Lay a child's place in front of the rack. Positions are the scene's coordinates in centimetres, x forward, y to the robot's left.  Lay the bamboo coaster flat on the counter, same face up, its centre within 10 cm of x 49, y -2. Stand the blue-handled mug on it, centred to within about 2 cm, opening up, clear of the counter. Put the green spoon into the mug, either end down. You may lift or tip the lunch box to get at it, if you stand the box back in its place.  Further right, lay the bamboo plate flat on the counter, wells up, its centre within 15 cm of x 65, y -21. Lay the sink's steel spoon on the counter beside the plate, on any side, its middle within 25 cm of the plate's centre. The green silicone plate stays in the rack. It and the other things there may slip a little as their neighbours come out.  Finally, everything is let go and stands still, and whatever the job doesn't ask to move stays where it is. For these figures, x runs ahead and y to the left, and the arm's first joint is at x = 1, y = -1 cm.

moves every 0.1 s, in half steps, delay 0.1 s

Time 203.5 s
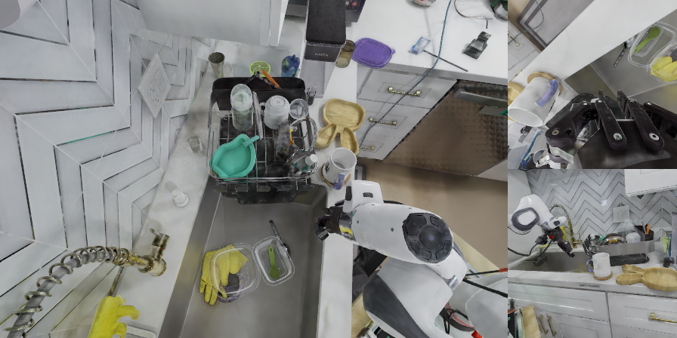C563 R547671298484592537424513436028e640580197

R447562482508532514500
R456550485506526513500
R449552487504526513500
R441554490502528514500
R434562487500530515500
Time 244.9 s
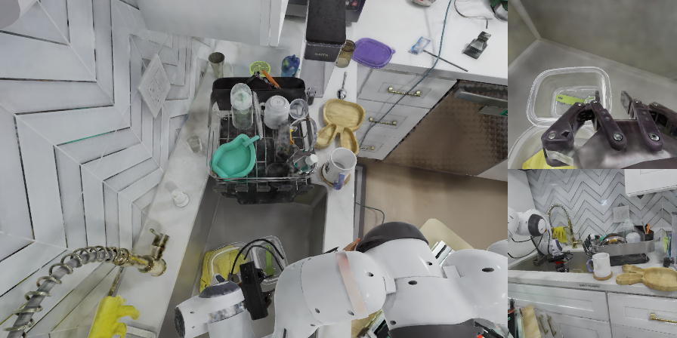C563 R517733259569567528529511405040e566617252

R528530517
R518520514502498506500
R514512513502498506500
R510506512504500505460
R507504510504500505460
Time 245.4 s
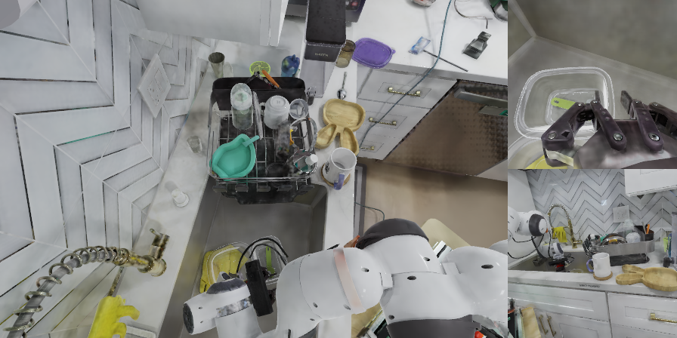C563 R521737260569567528529510405038e566617253

R507502510504498505463
R507502510504498505472
R507500509501498504481
R506500507501500504486
R505500505501500502486
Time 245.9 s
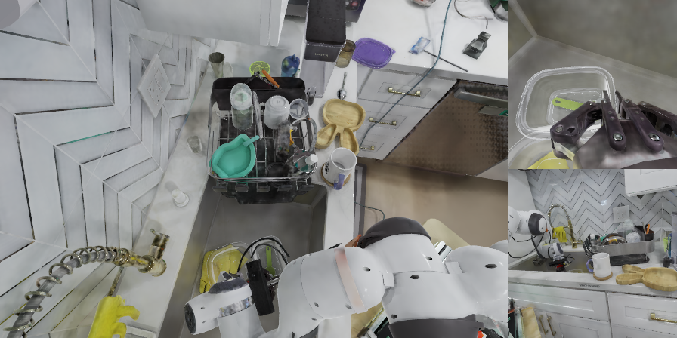C563 R521738261568568529529512405014e567616254

R503500503500500500486
hold
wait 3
R506472500
R518442503
R520408496496498501490
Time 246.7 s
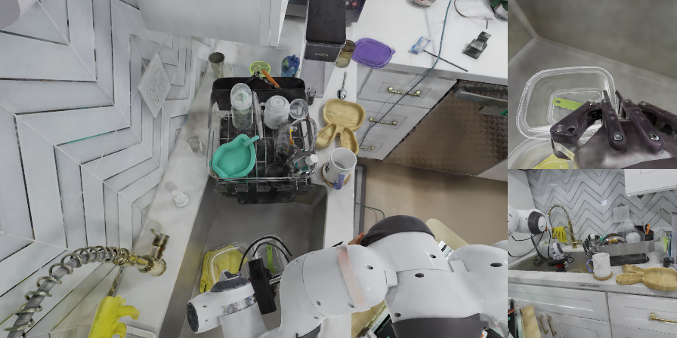C563 R522737262567568529529512405013e568613254

R521382488492498502490
R519388457482494503490
R518406431472490504490
R519432426469490502490
R514452417466488503490
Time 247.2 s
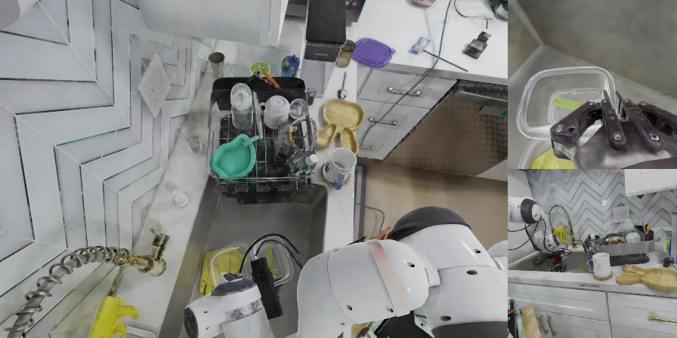C563 R522720257563573527532508405013e575601254

R509466412462486506490
R504474418464488506490
R501470415463486508490
R500468411461486509490
R497468416463486508490
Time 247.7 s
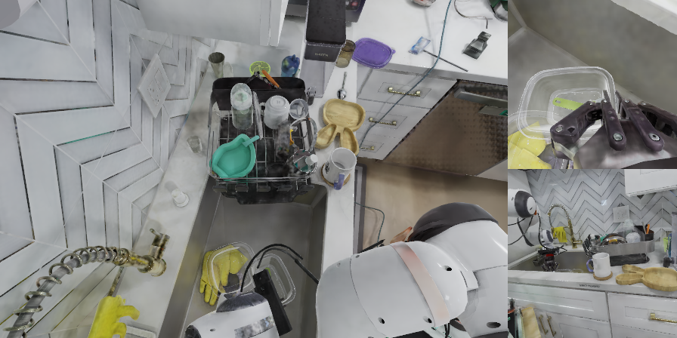C563 R522715242558580518540492408013e580593253

R496464414461486509490
R495464410459486509490
R495466416461486509490
R495466414459486509490
R492468411457486510490
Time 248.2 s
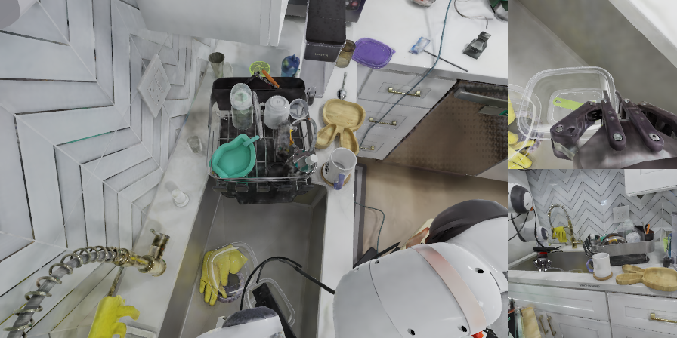C563 R521710226551586506548477416013e584589253

R493472423463488508490
R490476420459486509490
R486478413453484511490
R487482433463488508490
R486488435460490507490
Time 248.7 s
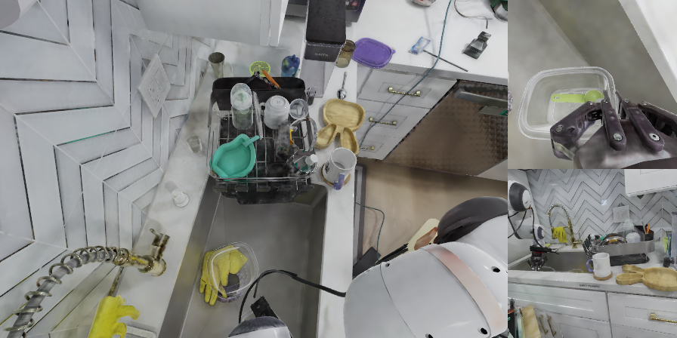C563 R520706211546588490557462427013e586587254

R480492431454488507490
R474502424446488507490
R470512423444488508490
R465524427440488507490
R464530431437488505490
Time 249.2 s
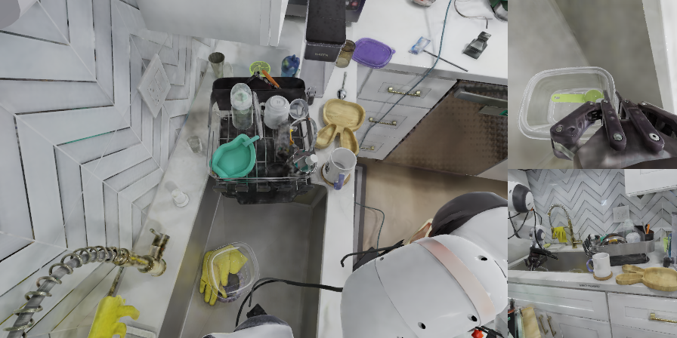C563 R518707200544586473564449443013e585588257

R462528440437490503490
R459524449434490502490
R455514465434492502490
R454508476432494503490
R456498492434496502490
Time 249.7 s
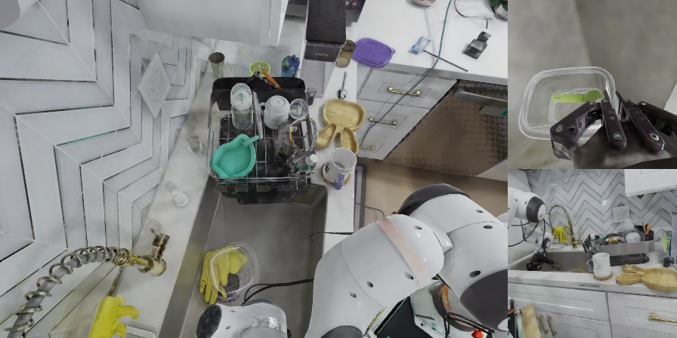C563 R517714194545574450568435466013e579598266

R461492503440496500490
R466484505448496498490
R470478504454496498490
R471476502458496499490
R473476501461496501490
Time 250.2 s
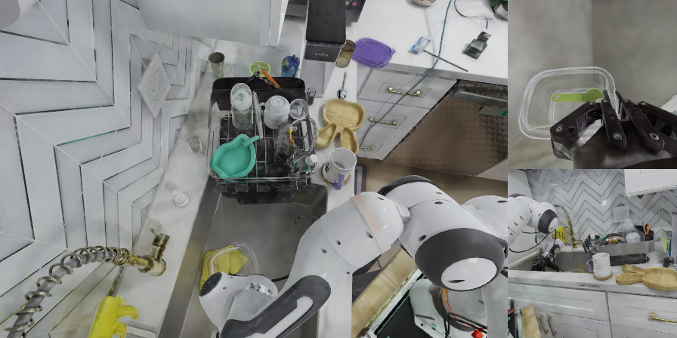C563 R515717197546559434569429485013e576609276

R474476505461496501490
R475476507463496500490
R474476503468498499490
R475476499475500499490
R476476494479500500490
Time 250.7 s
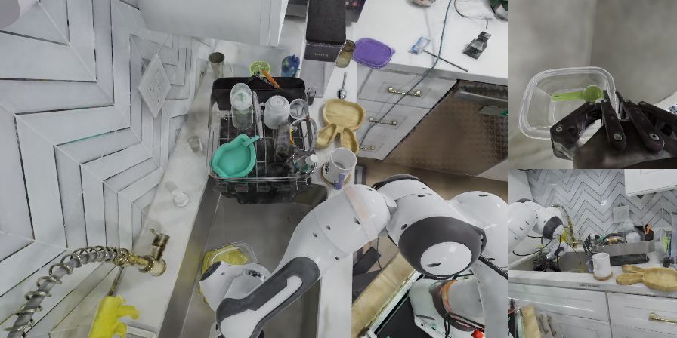C563 R514717199548551428569428496013e576614280

R477476494482500501490
R477474494484500500490
R478476496484500500490
R479480500487500499490
R484490502490500501490
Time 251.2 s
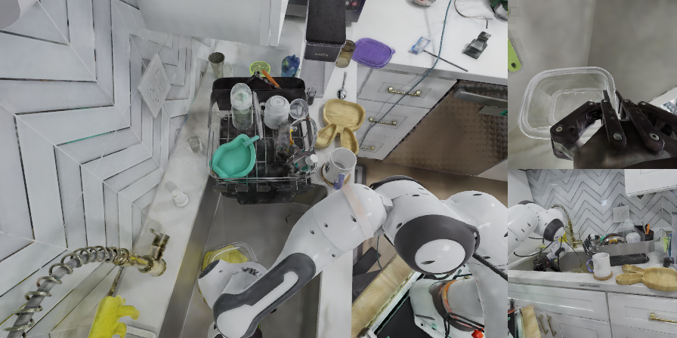C563 R513715198548547426569428500013e575617281

R490496503
hold
hold
hold
R504498499
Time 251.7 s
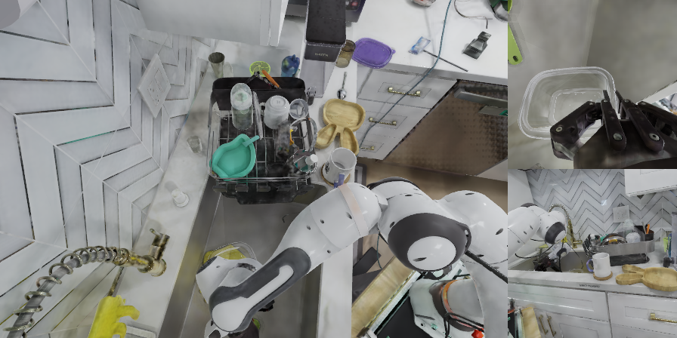C563 R511714198548543424569428503013e574619282

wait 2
R504500501
R504500501
R504500501
R504500501
R505500488520502498490
R505498474537504500490
R506498463552506500490
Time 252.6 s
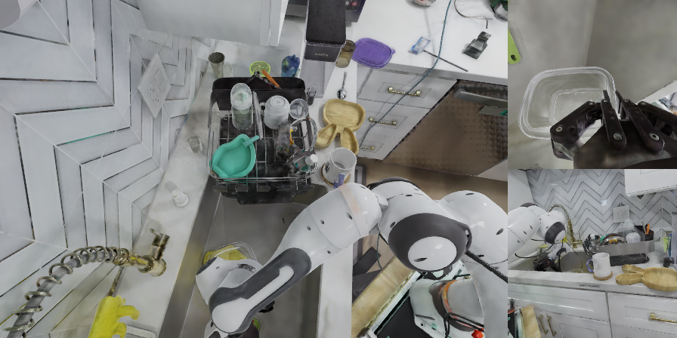C563 R511713197548544424569427501013e574618281

R505500459561506504490
R509498473566506504490
R512498490568508504490
R515494517568510504490
R516490535568512504490
